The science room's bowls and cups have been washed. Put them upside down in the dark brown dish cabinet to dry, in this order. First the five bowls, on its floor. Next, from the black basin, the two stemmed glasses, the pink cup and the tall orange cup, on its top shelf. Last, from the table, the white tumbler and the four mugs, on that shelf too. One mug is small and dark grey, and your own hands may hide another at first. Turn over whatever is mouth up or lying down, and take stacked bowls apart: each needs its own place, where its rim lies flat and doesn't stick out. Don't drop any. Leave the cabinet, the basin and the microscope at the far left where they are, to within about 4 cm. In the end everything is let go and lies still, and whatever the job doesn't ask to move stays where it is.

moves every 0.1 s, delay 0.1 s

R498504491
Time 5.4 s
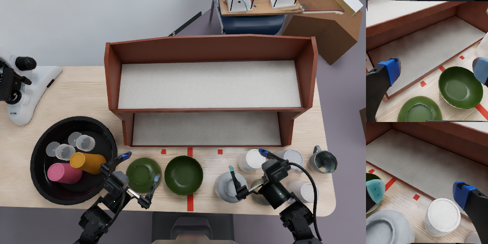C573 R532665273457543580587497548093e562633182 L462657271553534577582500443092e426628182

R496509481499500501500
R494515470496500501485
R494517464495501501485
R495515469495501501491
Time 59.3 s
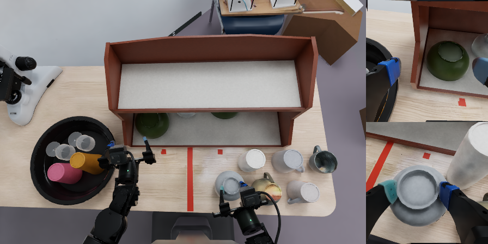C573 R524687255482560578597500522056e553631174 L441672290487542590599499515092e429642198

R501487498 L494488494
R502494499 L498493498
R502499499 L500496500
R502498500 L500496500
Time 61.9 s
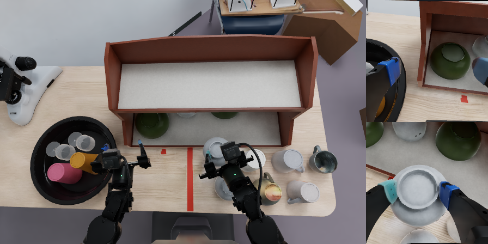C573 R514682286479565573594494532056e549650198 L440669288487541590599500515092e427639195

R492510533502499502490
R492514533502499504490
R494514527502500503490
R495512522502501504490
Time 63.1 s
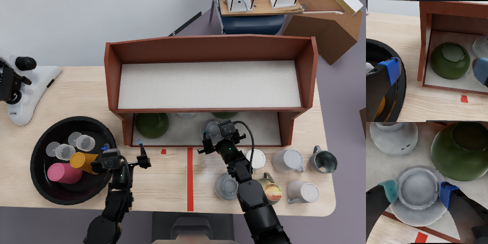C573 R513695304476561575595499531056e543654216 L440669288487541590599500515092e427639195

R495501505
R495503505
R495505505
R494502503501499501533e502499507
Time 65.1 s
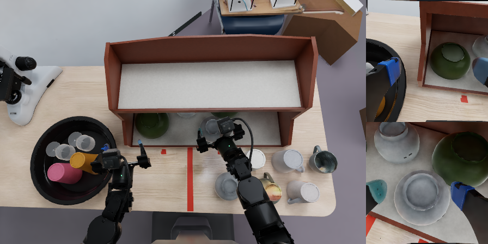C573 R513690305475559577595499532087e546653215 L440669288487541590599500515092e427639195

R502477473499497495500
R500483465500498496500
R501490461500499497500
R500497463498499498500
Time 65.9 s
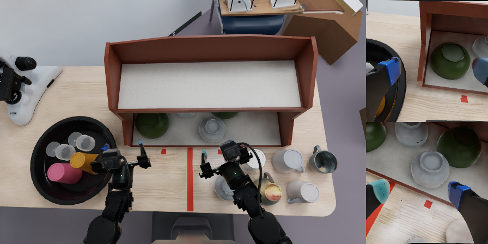C573 R514681281476560576593493535079e554647195 L440669288487541590599500515092e427639195

R510510462
R511511464497501501500
R514513465497502501500
R517513465498503501500
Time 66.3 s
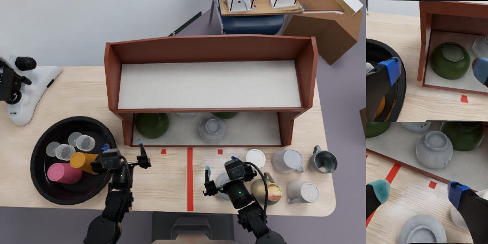C573 R517683270475559576594496534079e557640186 L440669288487541590599500515092e427639195

R516514467497503501500
R515514468497503501500
R514511472498504501500
R512511475498504500500
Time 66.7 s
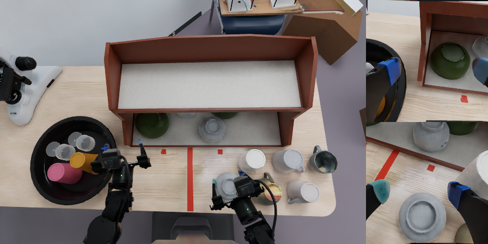C573 R522687259477559577595498530079e558634180 L440669288487541590599500515092e427639195

R510508479499503500500
R507506485
R506505487499503501500
R505503489499503501500
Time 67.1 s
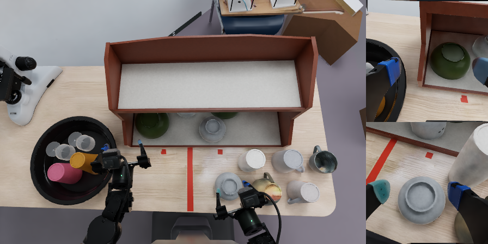C573 R525689253478559578596498528079e558631177 L440669288487541590599500515092e427639195

R504503489499503501500
R504502490499503501500
R504503491499504500500
R503502491500504500500
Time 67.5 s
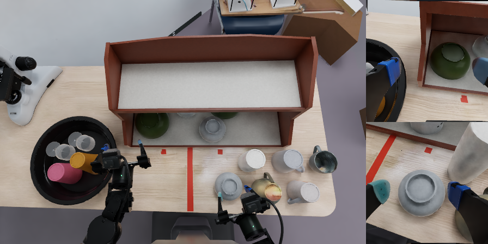C573 R526690250480560578597499525079e558629175 L440669288487541590599500515092e427639195

R502502492
R502502495
R501501497
hold
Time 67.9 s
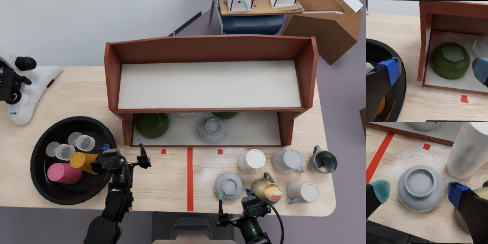C573 R526691248481559578597499524079e557629175 L440669288487541590599500515092e427639195

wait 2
R500508504
R499517510
R498519515
R495517517
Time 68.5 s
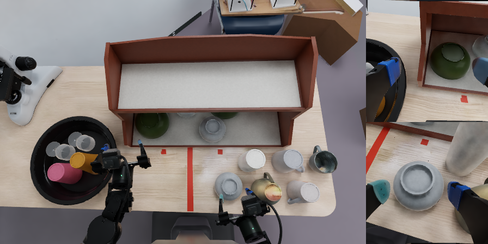C573 R527696250483561578597498523079e556632176 L440669288487541590599500515092e427639195

R495513515
R495510513
R497504509501500502460
R497501505501500502460
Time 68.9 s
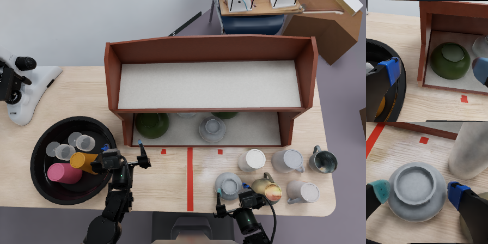C573 R526701254482560578597499523065e554637179 L440669288487541590599500515092e427639195

R499499503501500501460
R500500502500500500460
R500500501500500500460
R499500502500500500460
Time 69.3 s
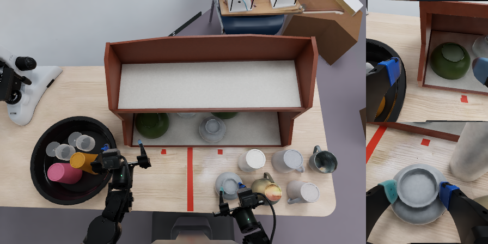C573 R526701254482560578597500523056e554637180 L440669288487541590599500515092e427639195

R500493502
R500487501
R500483500
R502484498
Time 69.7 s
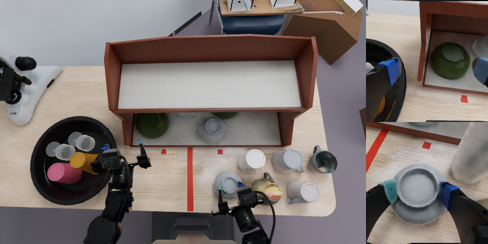C573 R524697255481560578597501523056e554636179 L440669288487541590599500515092e427639195

R502489498
R502495499
R502498499
R501498500
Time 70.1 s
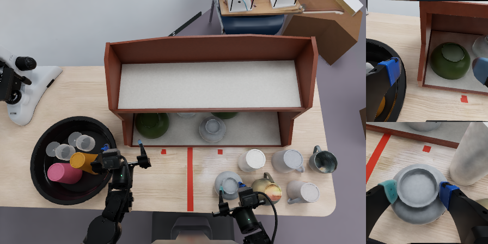C573 R525695254481560578597500523056e555635178 L440669288487541590599500515092e427639195

R501498500
R501498500
R501498500
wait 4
R497494505500499501490 L490500501497498500500
R493489509501498501490 L481500501495497499500
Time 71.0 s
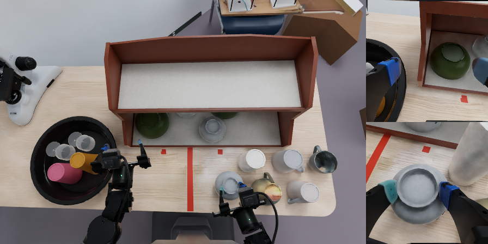C573 R525694255481560578597500523056e555635179 L439670288486543589599500515092e426639195

R485488520502496502490 L472498501494496499500
R478490526502493502490 L468499501492496499500
R482491524503495502490 L477499500494497500500
R479491524503496502490 L477499500495497500500
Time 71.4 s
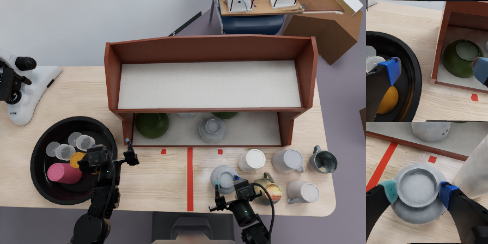C573 R520691262476559577596501529056e555638182 L428669289482550585598500521092e423636196

R473495523501496502490 L472502498492496498500e494495500
R471493523503496503490 L470499500493496500500
R471493524503497503490 L471500499493496499484
R467495524501496502490 L470502499492496498484
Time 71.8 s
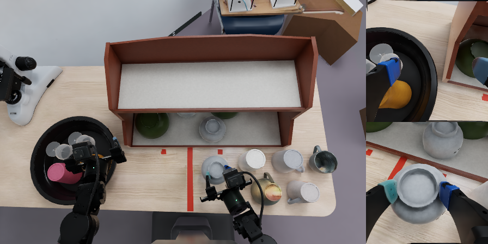C573 R511690269472558576594501533056e552643187 L419669288481559578597499525086e420634197

R469494521501496502490 L471501499494496499490
R469493523502497503490 L472501499494496499500
R468495524502497502490 L469502498492495499500
R470495523501497502490 L471501499494496499500
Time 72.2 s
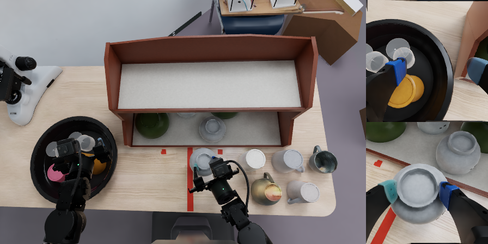C573 R501690276468558575593502538056e546649194 L407671287478568570595500530076e417631199

R471494526501496503490 L472502499494496499500
R470495529501496502490 L470505498493495498500
R472495527501496501490 L472502499494496498500
R475496530501496501490 L471504499494496498500
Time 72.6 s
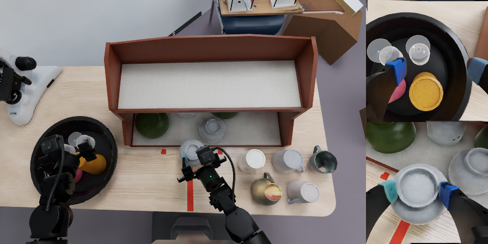C573 R492690285465558573591503541056e541653203 L397672286477575562594500535076e414629202

R477500534501496500490e491506540 L469506498493495497500
R481500532501496499490e494504539 L473505497493495498500
R487501532501496497490 L472507497493496498500
R491503531501497498490 L473511497492496496500
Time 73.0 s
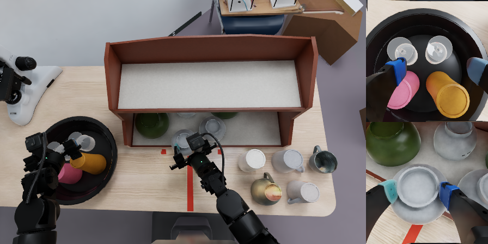C573 R486692295463559571589501545056e538655215 L387674286477581554592500539076e412627207

R491503526500497498490 L473510496493495497500
R493501519 L480508497494496497500
R494499514e502497519 L484508497495497497500
R494500510e504497517 L486506498496498498500
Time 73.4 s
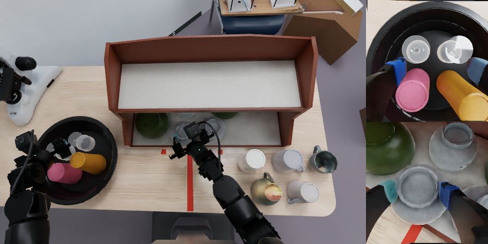C573 R485695302463561570589501546056e536654223 L378678284478586546590500544076e410626212

R497500509 L489505498496498499500
R501500509 L491504498497498499500
R499500505 L494503499
R497501504 L494503499497499499500
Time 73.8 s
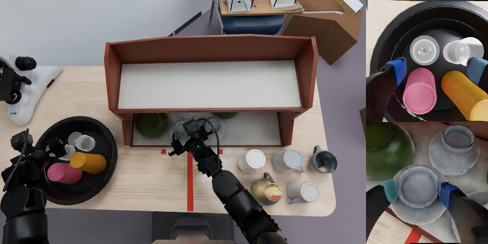C573 R485695304463560570588500547056e536654226 L374679284478588542589500546076e410626215

R497503503 L494504499496499499500
R497503503e503498510 L493504499497498499500
R495502503e503497511 L494505499497498498500
R497501502500498499533 L497504499
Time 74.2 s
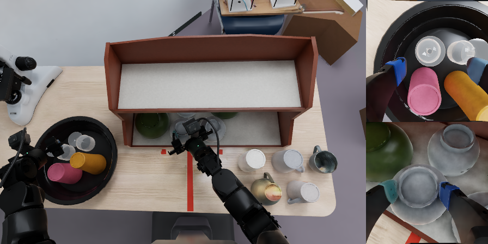C573 R483696305461560570588501547056e536653228 L372680284479590538588500548076e410626218

R501501503500500499533 L499502499
R501501501500500499527 L501502499
R500502500500499499508 L501502499
L501502499
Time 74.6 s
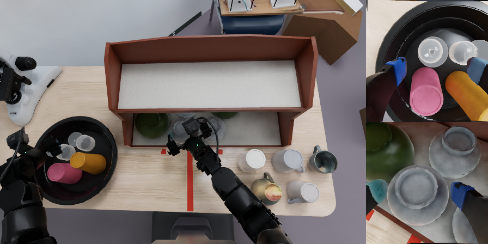C573 R484696306462559571588501547087e537653229 L371680284479590538588500548076e410626219

L501502499
L501502500
hold
hold
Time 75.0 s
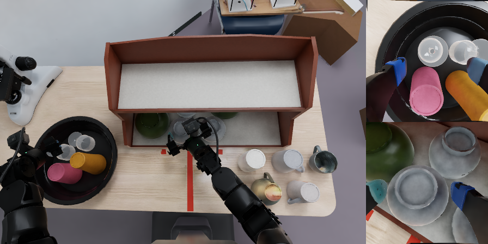C573 R484696306462559571588500547087e537653229 L372681283480591537588500548076e411627219

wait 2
R501496497 L500509502
R502492495 L500519504
R504484491 L500524505
R507482485 L498522506
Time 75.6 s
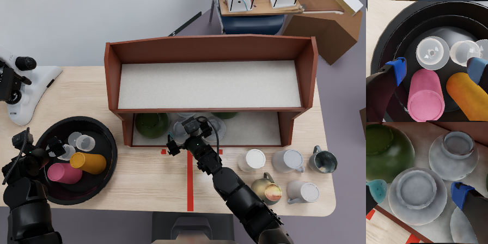C573 R484693305461559571588500548087e540653228 L372687285480591537588501547076e412628223

R515479484500500502500 L496517505
R523479484 L497514503
R532481485500500501500 L498507501500499500460
R533482486 L499502501500499500460
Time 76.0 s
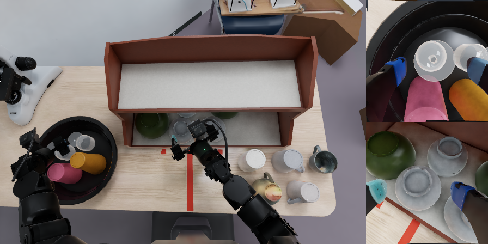C573 R491683299459558571587502549087e548652222 L371693286480591536588500548063e414630228

R529487489500500500500 L499499501500500500460
R529487490 L500499501501500500460
R532485489 L500499501501500501460
R529487491500500500500 L499500500500500501460
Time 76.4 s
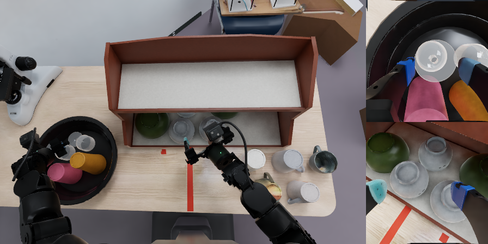C573 R502676296458557571587502549087e557649217 L371693286480591536588501548053e415630228

R529488490
R531486489
R529487491
R529487491 L500494500
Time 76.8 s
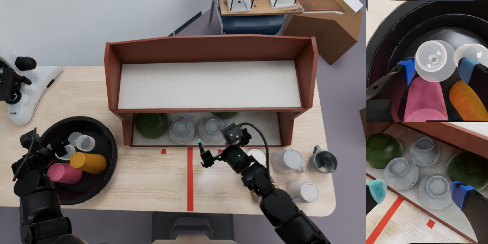C573 R512671293458557571587503550087e566644212 L371693286479591537588501548053e414630228

R531485490 L500490500
R529486491 L499489501
R529487490499501497500 L497487501
R530485489 L499487500
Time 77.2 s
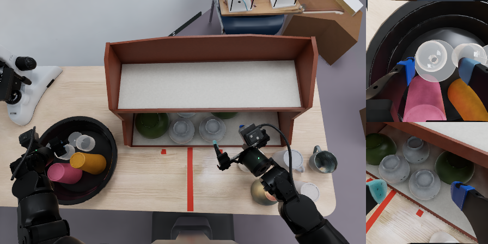C573 R523665290458557571587503549087e574636208 L371690286480591536588501547053e414630226

R527486491 L499488500
R524490491 L498493500
R521491491499500498500 L498497500
R519492492 L499498499
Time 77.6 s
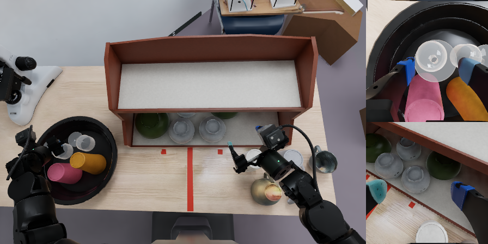C573 R533658288460557572588501548087e580627204 L371687286479591536588501547053e413629225

R515494492 L499498499
R510496493498500498500 L498498499
R508497494 L498498500
R506497495 L498499500
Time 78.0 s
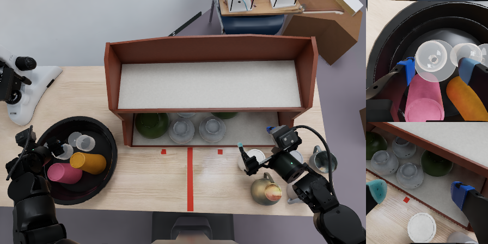C573 R538655286461558571588500548087e583621202 L371687286479591536588501547053e413629225

R506498496
R505497497
R506496497
R506497497
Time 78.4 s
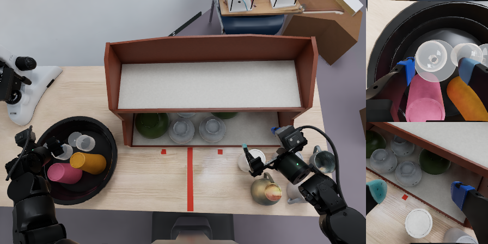C573 R541654286461559571588500548087e583619201 L371687286479591536588501547053e413629225

R504499497
R502500498
hold
hold
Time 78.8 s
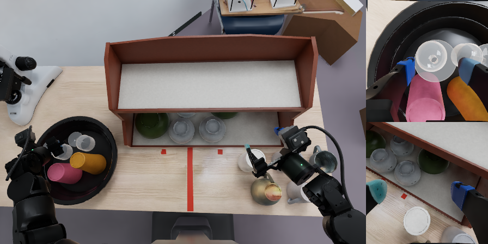C573 R542653285461559571588500548087e583618200 L371687286479591536588501548053e412628225

hold
L500489502
L499479503500501501490
L498465506500503503490
L501459506499504503490
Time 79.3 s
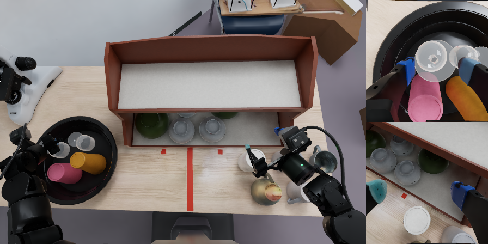C573 R542653285461559571588500548087e583618200 L370679287479591536588502547053e411626224

L506454510499504503490
L511453512500504502490
L519456516502505500490
L524457518503505500490
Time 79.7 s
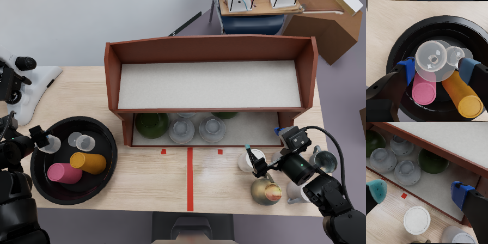C573 R542653285461559571588500548087e583618200 L374661291478591536590505542053e408621223

L529460518504505498490
L532462518504505497490
L534464518505505497490
L536465518506505496490
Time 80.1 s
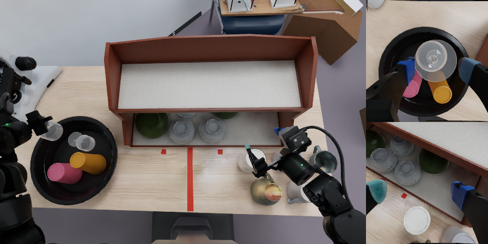C573 R542653285461559571588500548087e583618200 L385646298484589543593499538053e407618225

L540469517506505496490
L541471517506505496490
L544474517506506495490e500493511
L544474517507506495490e500491512
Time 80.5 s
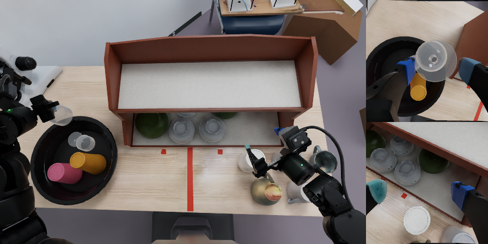C573 R542653285461559571588500548087e583618200 L401633305493586551594489532053e408617230

L538478514506505497490
L535481513505504497490
L531487511503504497490
L531488512503504497490e503494512
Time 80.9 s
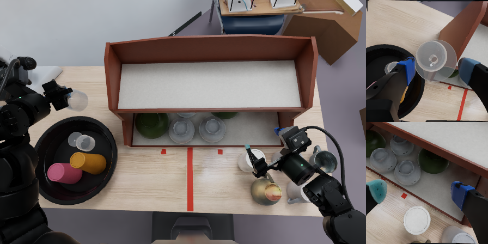C573 R542653285461559571588500548087e583618200 L414625310499582557595482526053e409615235

L533487513503504497490e503491514
L532488511503504498490
L532489513502503498490
L534492514500503498490
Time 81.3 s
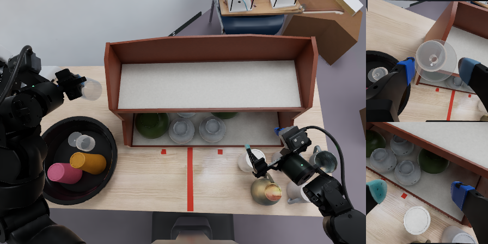C573 R542653285461559571588500548087e583618200 L425620315504579561595478523053e411613241

L533493514500503498490
L530497516499502499490e511491520
L532502519497502500490e514489522
L529503518497501501490
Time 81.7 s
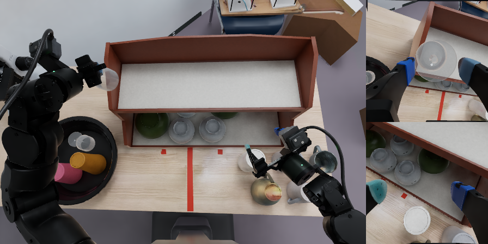C573 R542653285461559571588500548087e583618200 L437618321507580560595476520053e417611250

L526509520496500502490
L523514523494499504490
L523517521493499504490
L519519520493498505490
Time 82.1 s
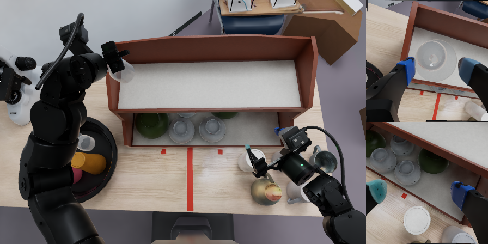C573 R542653285461559571588500548087e583618200 L447622330503584554596482523053e426609259

L516523521492496507490
L515524519492497507490
L512524515493497506490
L507522513494496507490
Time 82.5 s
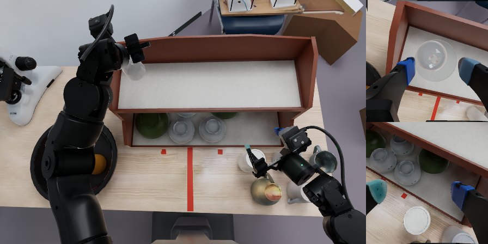C573 R542653285461559571588500548087e583618200 L452631337494589546595492529053e437607266

L506520510494497506490
L506513506496499504490
L502511503498499503490
L501511501
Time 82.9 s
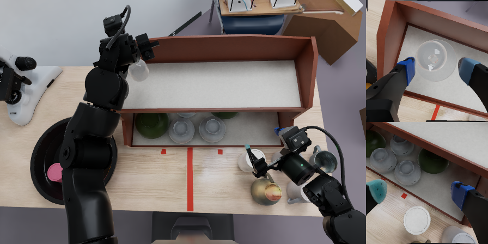C573 R542653285461559571588500548087e583618200 L453637340488591540594498533053e444607268

L502511500
L503512499
L503511500
L503511499
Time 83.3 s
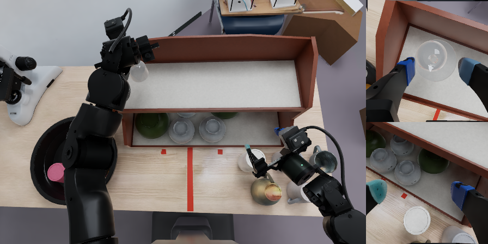C573 R542653285461559571588500548087e583618200 L453639340487590541594499533053e444608268

L504511499
L503510499
L503506499499501501528
L503504499499501501528
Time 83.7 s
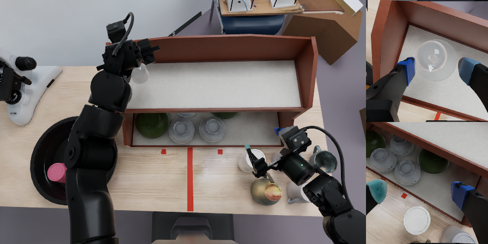C573 R542653285461559571588500548087e583618200 L453642340486590541594500533056e444609268

L504503499499501500524
L503503499499501500506
L503503499
L503503499
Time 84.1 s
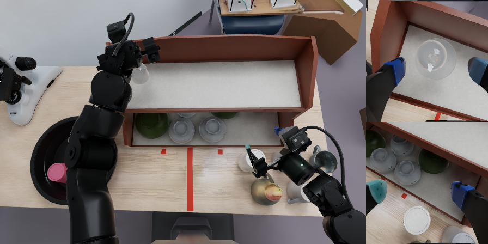C573 R542653285461559571588500548087e583618200 L453642340486590540594500533079e445609268

L503502499
L501502499
hold
hold
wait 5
